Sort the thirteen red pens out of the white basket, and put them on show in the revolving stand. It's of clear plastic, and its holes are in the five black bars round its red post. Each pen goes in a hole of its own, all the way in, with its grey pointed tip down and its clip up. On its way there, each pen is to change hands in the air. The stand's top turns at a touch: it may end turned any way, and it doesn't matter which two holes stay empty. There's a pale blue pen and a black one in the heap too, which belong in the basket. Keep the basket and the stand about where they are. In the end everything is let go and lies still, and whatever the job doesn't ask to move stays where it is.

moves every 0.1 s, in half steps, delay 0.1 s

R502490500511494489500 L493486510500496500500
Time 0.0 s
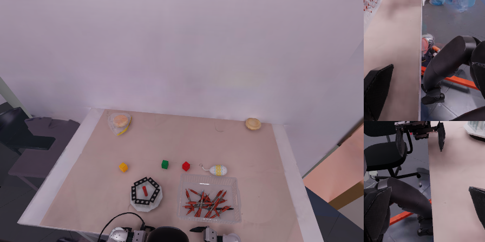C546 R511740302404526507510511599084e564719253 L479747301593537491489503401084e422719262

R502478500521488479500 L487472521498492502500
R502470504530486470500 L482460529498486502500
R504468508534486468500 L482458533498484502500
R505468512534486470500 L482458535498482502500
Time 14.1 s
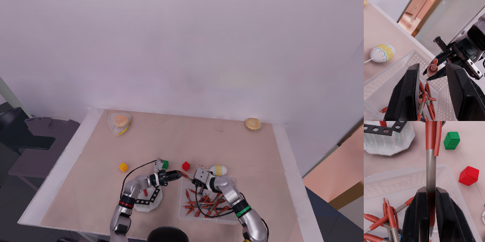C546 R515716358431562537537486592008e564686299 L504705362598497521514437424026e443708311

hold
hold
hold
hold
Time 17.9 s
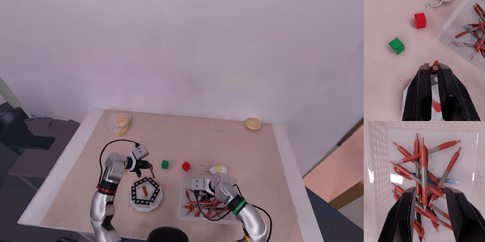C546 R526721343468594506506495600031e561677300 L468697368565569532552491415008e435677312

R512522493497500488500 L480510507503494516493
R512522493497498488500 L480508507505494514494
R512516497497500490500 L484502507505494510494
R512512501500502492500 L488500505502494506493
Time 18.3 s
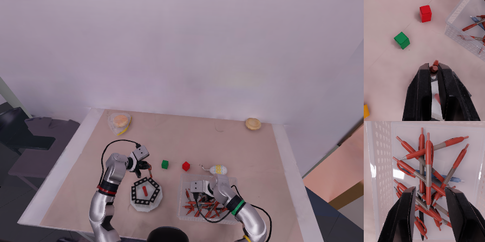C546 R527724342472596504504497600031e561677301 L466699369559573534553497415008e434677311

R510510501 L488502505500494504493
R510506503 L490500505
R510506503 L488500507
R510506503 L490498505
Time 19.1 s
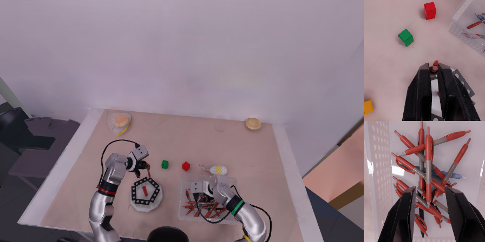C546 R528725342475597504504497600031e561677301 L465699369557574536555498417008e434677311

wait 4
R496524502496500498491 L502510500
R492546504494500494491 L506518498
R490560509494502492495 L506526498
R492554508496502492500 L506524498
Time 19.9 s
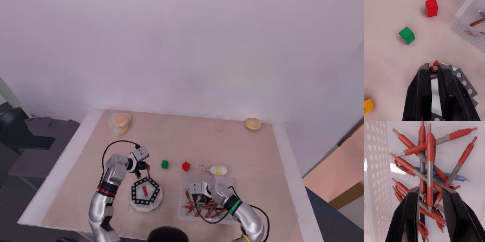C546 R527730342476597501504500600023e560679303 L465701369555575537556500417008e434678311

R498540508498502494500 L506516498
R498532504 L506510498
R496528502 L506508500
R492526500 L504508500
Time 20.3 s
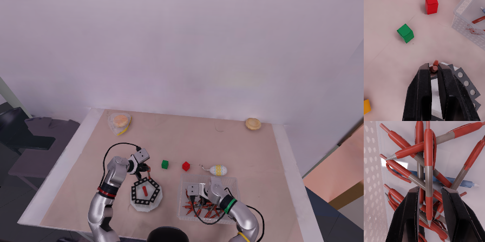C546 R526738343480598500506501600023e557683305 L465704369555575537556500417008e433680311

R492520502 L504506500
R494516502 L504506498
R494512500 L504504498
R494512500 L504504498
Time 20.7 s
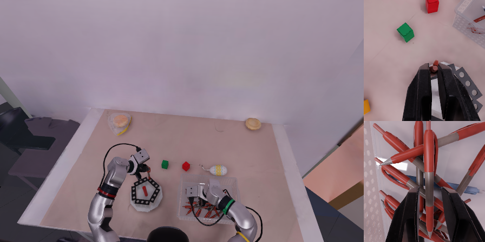C546 R526742343480598500506501600023e557685306 L465706369555575537556500417008e432681311

R494514500 L504506500
R494516500 L502508500
R496510500 L502504500
R496504500
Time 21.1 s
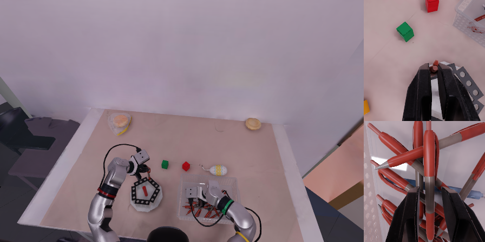C546 R525744343480598500506501600023e556686306 L465707369555575537556500417008e432681311

hold
hold
hold
hold
hold
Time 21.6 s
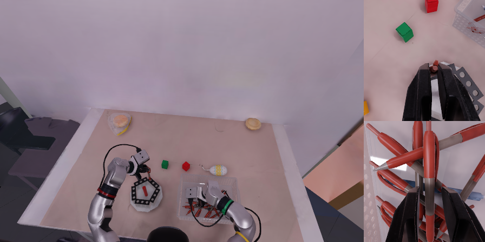C546 R525745343480598500505501600023e556687306 L465707369556575536556499417008e432681311

hold
hold
R500498500500500500477 L502522502
R500498500500500500477 L502544502498500500494
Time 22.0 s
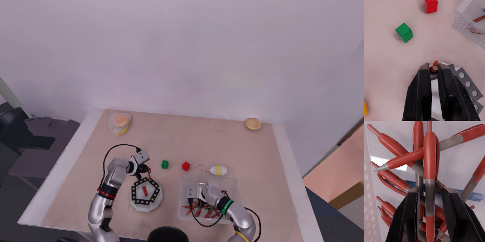C546 R525745343480598500505501600016e556687306 L465707369556574536556499417008e432682311

R500500500500500500491 L504546502
R500498500500500500494 L506534500
R500498500500500500494 L506516500502502500514
R500498500500500500494 L506504500502502500511
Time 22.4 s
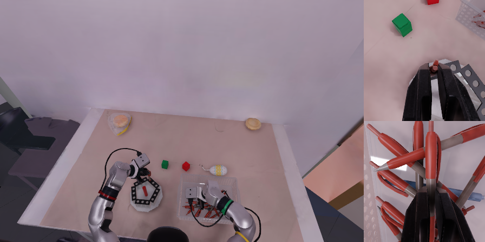C546 R525745343480598500505501600007e556687306 L464715369556575536556498417009e431686310

L506498500502502500507
L506498500
L504500500
hold
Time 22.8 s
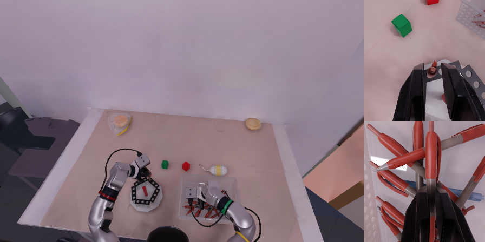C546 R525745343480598500505501600007e556687306 L465715369556575536556498417017e431686310

R500488502
R502476502
R504450500 L481468487
R504432498 L465438476
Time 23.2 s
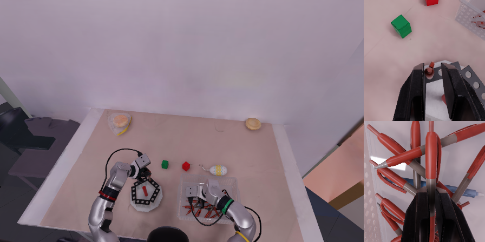C546 R525742344480598501506500600007e556685306 L465715369556575536556498417017e431686310

R488438497501500516494 L484440467499502488500
R472454500502502532494 L514466465499504478500
R458462500502500544494 L536482462498504468519
R452462505505500546494 L538480466502502466519
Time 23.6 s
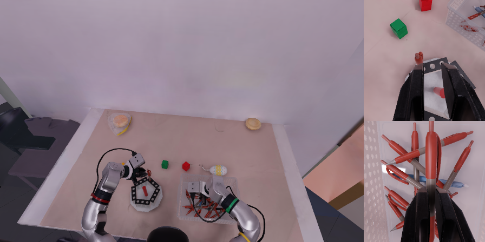C546 R524732344471596503507499600007e558681304 L463707364562570535555493417021e427684306

R450460509505500546494 L540480468502502466510
R449460511505502546494 L542478470504504466500
R447458511505502548494 L542482468502502468500
R444456509507502548494 L542486468502502466500
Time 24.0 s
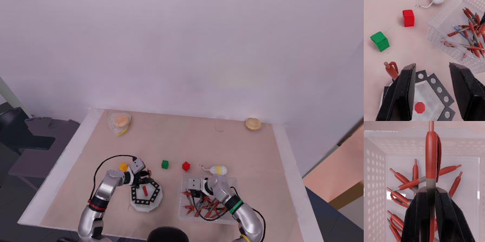C546 R516726346448586506508498600007e560683303 L469707358575557534552482416035e423690303

R445456511507502548494 L546488465502502466500
R443456511507502548494 L546488467502502466500
R447456511505502546494 L546486467504500468500
R453460511504500540494 L540488470502500472500
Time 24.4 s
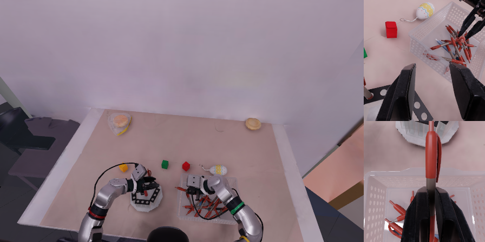C546 R508720348429569510510496599007e561687302 L477707353584542534548471417035e422698299

R460466508504500534494 L535490474503500476500
R468472506504500528494 L527490480503500482500
R474476503503500524494 L521494483501500486500
R478480503501500520494 L517494485501502490500
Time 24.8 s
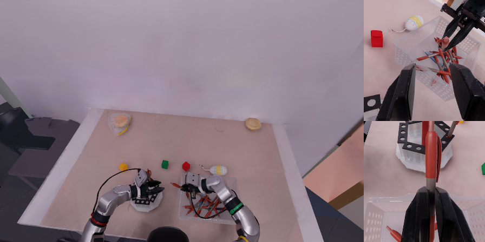C546 R501716349418556512511496599007e560690303 L482707349589530535544466417035e422704296

R482482501501500518494 L515498487499502490500
R484482501501500516494 L515500487499502490500
R484482501501500516494 L515500487499500490500
R482484501501500516494 L515500487500500492500
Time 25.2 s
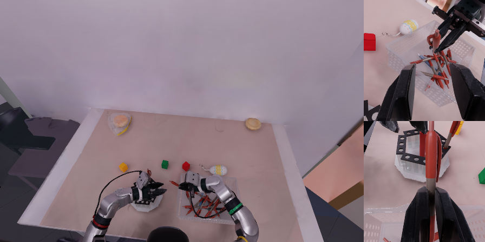C546 R499714350414550513512495599007e560691303 L485707347590525535542463417035e423707295

R488488501501500512494 L509498489
R492490498498500508494 L506498492
R494492498498500506494 L502500494
R494492498498500506494 L502502496
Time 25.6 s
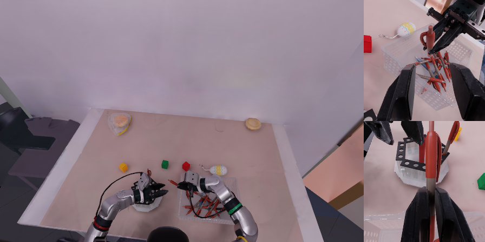C546 R498713351413547514513495599007e559692303 L487707346591523535541462417035e423709294

R496492498498500506494 L502502496
R496492496
R496496498
hold
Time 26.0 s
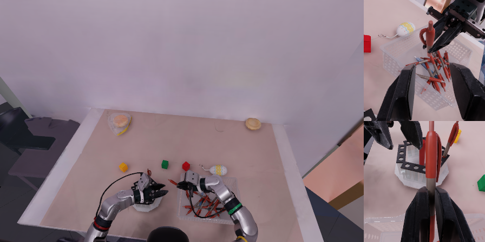C546 R497712351412545514513496599007e559692303 L487707346591523535541462417035e423709294

hold
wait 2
L519486519498502498495
L538472536498502498495
L534480534
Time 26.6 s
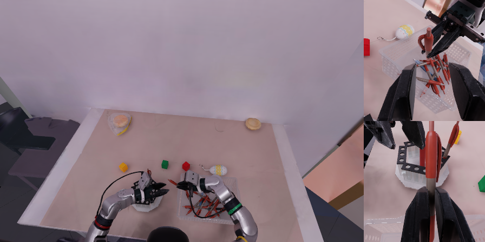C546 R497712351411544514513496599007e559692303 L489704347592521534540462416033e424708296

L519498523492500502495
L513500515494500502495
L511498509496502500491
L506500504498500500493
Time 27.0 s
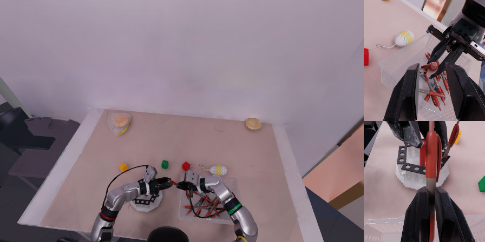C546 R497712351411544514513496599007e559692303 L493702351592521533540461417026e428706302

hold
hold
hold
hold
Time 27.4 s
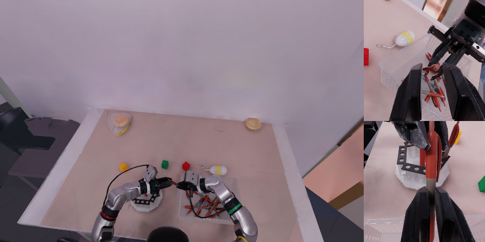C546 R497712351411544514513496599007e559692303 L493702352592522534540460418021e429706303

L502500498500502500479
L502500498500502500479
L502500500500502500492
L500500500500500502493
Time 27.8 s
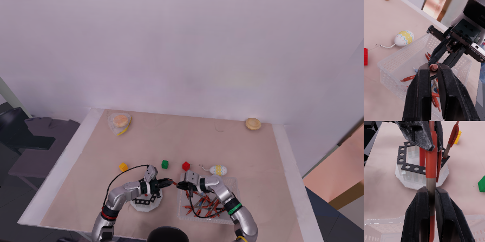C546 R497712351411544514513496599007e559692303 L493702352592522533540460417008e429706303

L500500500500500502493
hold
R500500498500498500520
R500500498500498500520
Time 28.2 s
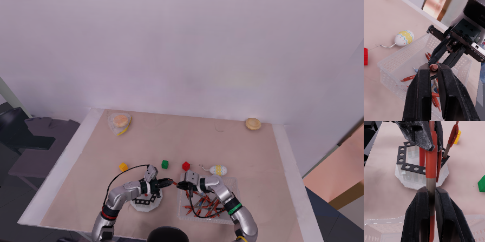C546 R497712351411544514513496599009e559692303 L493702352592522533540460417008e429706303

R500500500500500500514
hold
hold
hold
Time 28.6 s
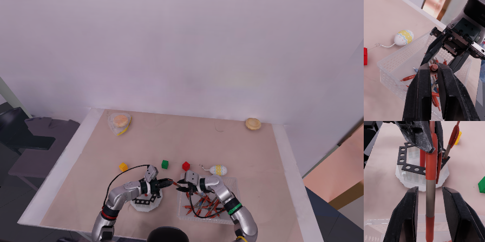C546 R497712351411544513513496599026e560692303 L493702352592522533539460417008e429706303

hold
R528488496
R554476491
R563486486507494488506 L490498507503500510494
R553504481513484477506 L483496511503498520494
R549522481518480467500 L473498516501498526494
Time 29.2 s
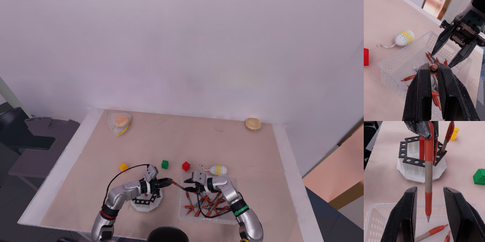C546 R506710349413547513512494599030e563690300 L493701352591525533540462417008e428704304

R551528483520480463500 L467504518500496528494
R553528483520480463500 L461504522498496528494
R549528481520480463500 L459504524498496530494
R549530481520478463500 L455504527498494530494
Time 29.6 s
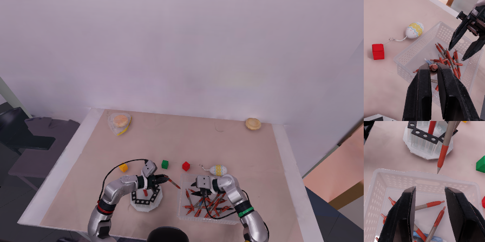C546 R514713346422562509498483599031e565687297 L488699355586538534546471416008e427696306

R549530481520478463500 L452506529498494530494
R547528481518476465500 L450508529498494530494
R547528481518476465500 L450508531498494530494
R545528481518476465500 L450510529498492530494
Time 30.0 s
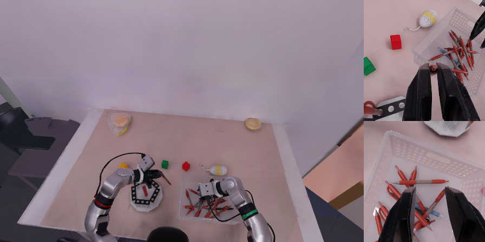C546 R522718342435576506480475595031e567686295 L481697359578552535551481416008e428687308

R547530481518476465500 L448510529498492530494
R545530481516476465500 L449514527498492530494
R545530481514476465500 L451514527498492530494
R543530482514474465500 L459520522498490530494
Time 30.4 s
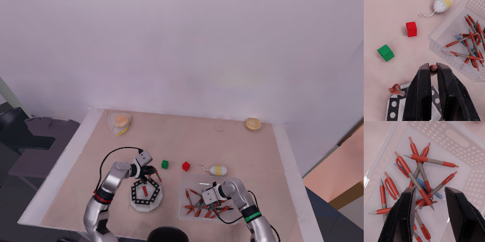C546 R530721340450586507462470587031e569684292 L474697363567564537555490417007e429680308

R541528484512476467500 L465522518500490530494
R529522488507484476500 L479520511499494522494
R526518491507486478500e502484494 L488512509499496512494
R526516491507486480500e502482494 L494506506
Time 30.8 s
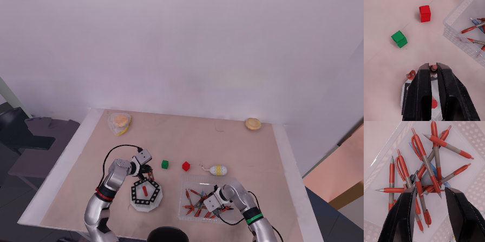C546 R535725337463593508446472579031e570683291 L469699365556573539559498419007e431677309

R526516491507484480500 L494502504
R520518491503488484500 L494502504
R518512493503490484500 L496500504
R520510495505490482500 L496500504
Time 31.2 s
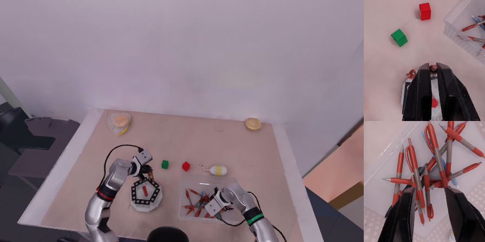C546 R538727336472596508437475574031e570681290 L469700365555574538559498419007e431677309

R522510495507488480500
R522510495507488482500
R516506497503492488500
R508504500502496494500
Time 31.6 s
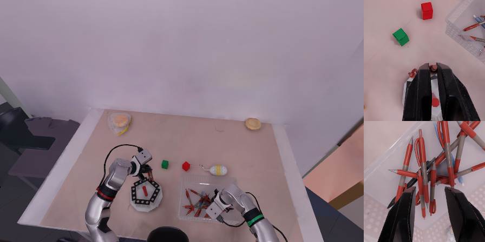C546 R541728335480597510430479568031e570681289 L469700365554574539560499420007e431677309

R506504502
R506504500
R504504500
R504504500
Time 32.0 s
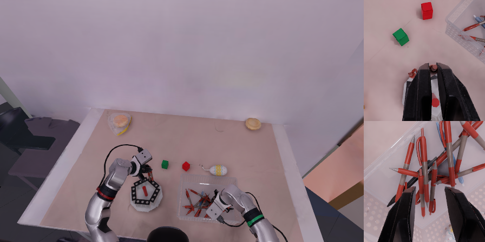C546 R541728335481598510429479567031e570681289 L469700365554574539559499420008e431677310

R504502500
hold
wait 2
R484506507502486496492 L500502500
R469512512502472494492
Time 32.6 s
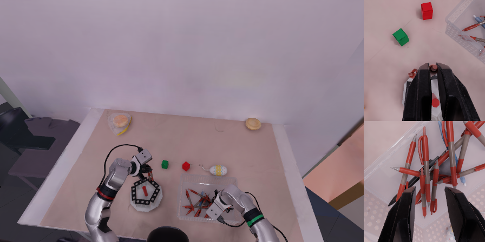C546 R541728335482598510428480566030e570681290 L469700365554574539559499420007e431677310

R459516514502462492495 L502502500
R463516514501462490500 L502504500
R463514514503462490500 L502504500
R463514514503462490500 L500506498
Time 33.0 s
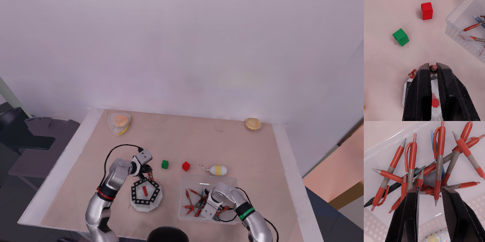C546 R533731337484598507414482548024e566683296 L469700365554574539559499420007e432677310

R463512516503462490500e462494538 L500504498
R463512516503460488500e458492538 L502504498
R467516514501462488500
R469520512499462490500 L502504498
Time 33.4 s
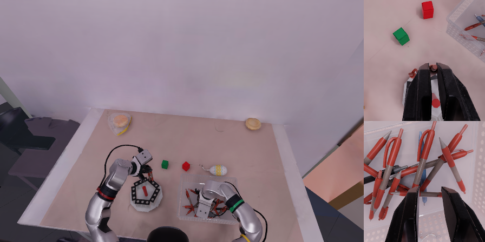C546 R525733340488599507404487525024e559683304 L469701366554575539560499420007e431678310

R471514516501462490500 L502504498
R473512516503460490500 L502504498
R477514513503460490500 L502502498
R479514513503462490500 L504502498
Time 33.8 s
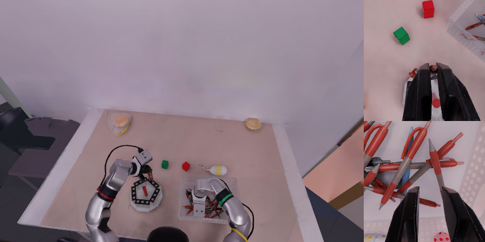C546 R518736342492600505400492500024e550684309 L469702366553575540560499420007e431678310

R481516513503462488500 L504510498
R485516513503460488500 L504516498
R493522510502474492500 L502516498
R502524508502490496500 L502508500
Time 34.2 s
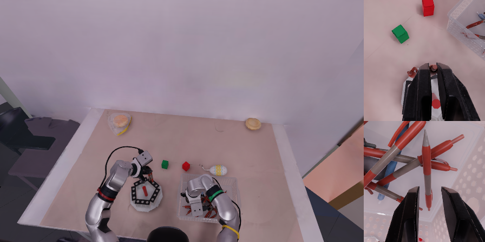C546 R514739344496600505403498476024e542686313 L469704365553575539560499420007e431679310

R504524506 L502506500
R502524502 L502504500
R498520502 L502504498
R498514500e494496502
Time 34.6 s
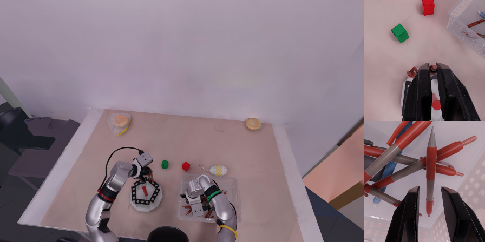C546 R514743345497600505404499473024e540688313 L469705366554575539560499420007e431680309

R498514500e494496502 L502504500
R504516500 L498504502
R500516500 L498506502
R500514500 L498504500
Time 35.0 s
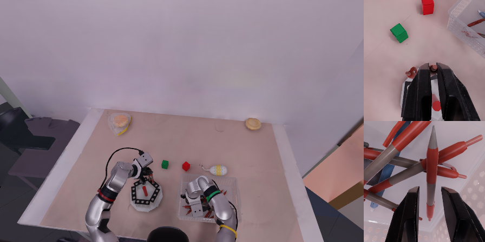C546 R514746345497600506403498474024e540688313 L469706366554575539560499420007e430681309

R502510500
R502506498
R502504498
R502504498
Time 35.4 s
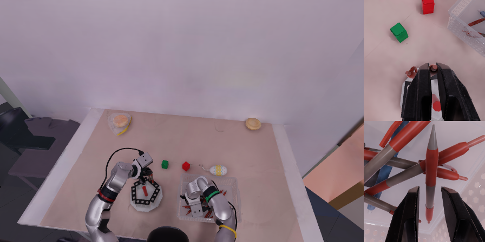C546 R514747345497600506404499473024e539688313 L469707366554575539560499420007e430681309

R502504498
hold
hold
hold
hold
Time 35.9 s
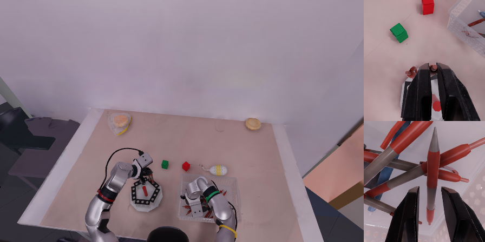C546 R514747345497600506404499473024e539689313 L469707366554574539560499420007e430682309

R500500500500500500477 L500522502
R500500500500500500477 L500544502
R500500500500500500490 L502546500
R500500500500500500493 L506534500
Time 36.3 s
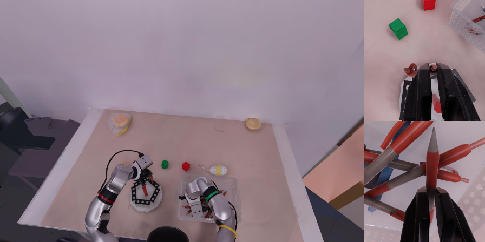C546 R514747345498600506404499474008e539689313 L468712366554575539560498420007e429684309

R500500500500500500493 L506518500500502500514
R500500500500500500493 L506506500500502500511
L504500500500502500507
hold
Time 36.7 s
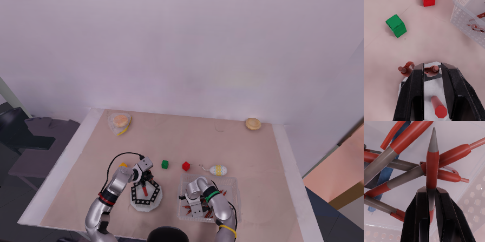C546 R514747345498600506404499474008e539689313 L468715366554575539560498420017e429686308

hold
hold
R500488500
R500476500
R498446498 L485468487
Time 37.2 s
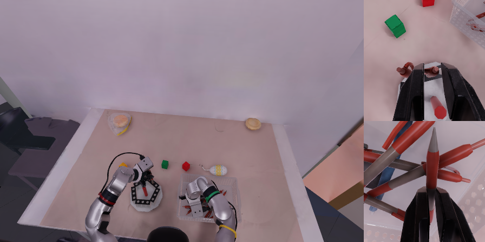C546 R515747345498600506403500474008e540688313 L469715365554575539560498420017e429686308

R496424498 L467436476
R492428496511494509493 L478448467491502490500
R488444495523488515493 L500478468483504481500
R482454495533484518493 L516496469476506473519
